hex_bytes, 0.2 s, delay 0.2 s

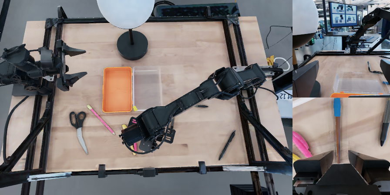R 26 789 93, 1 100 -5, 95 -3 -30, 29. L -218 591 316, 99 -7 14, 14 3 -99, 80. Camera 809, 1 95 30, 100 -1 0

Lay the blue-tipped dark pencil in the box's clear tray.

8027FF82A800800800A50800800800800800800000
